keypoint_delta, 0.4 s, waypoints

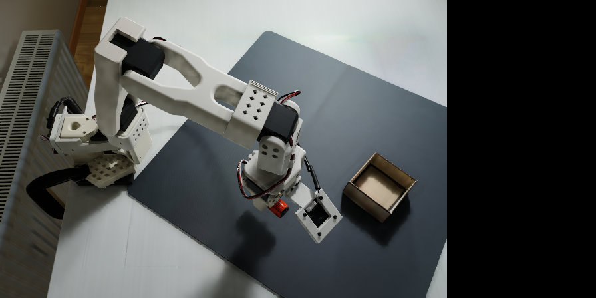R 53 433 187, 6 100 1, 70 -5 72, 18. Camera 476, 0 85 52, 100 0 0

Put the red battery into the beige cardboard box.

R535463517571491495534491476
